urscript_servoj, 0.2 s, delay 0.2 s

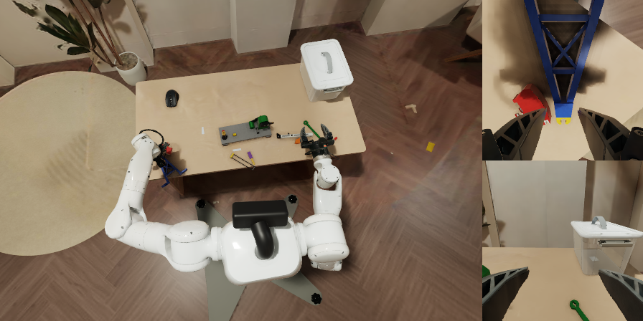R joints -104 -76 103 -107 16 11 13, 502 -304 179, 99 8 -11, 8 -100 0, 85. L joints 63 -29 -57 -82 51 -42 -65, 451 443 59, 23 12 -96, -58 81 -3, 36. Camera -32 48 1280, 33 -1 -94, -5 -100 0
servoj([-1.8220, -1.3188, 1.8055, -1.8683, 0.2825, 0.1860, 0.2222]) # right
rq_move(0) # right
servoj([1.0969, -0.5135, -0.9988, -1.4316, 0.8902, -0.7264, -1.1378]) # left
rq_move(147) # left

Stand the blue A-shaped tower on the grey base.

servoj([1.0785, -0.4924, -0.9567, -1.4338, 0.8955, -0.7097, -1.1148]) # left
rq_move(148) # left
